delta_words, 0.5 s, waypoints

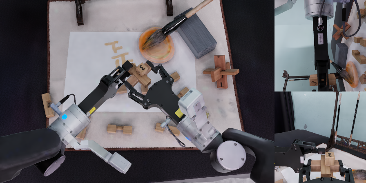R -9 719 269, -70 -1 71, 71 -1 70, 61. L -43 719 283, 69 2 72, -3 100 1, 31. Camera 860, -2 95 31, 100 2 0

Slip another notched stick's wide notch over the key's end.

R left 1 near 1 tipaway 0 close 42 L left 47 up 7 near 4 tipnear 15 ccw 5 tipright 9 open 1
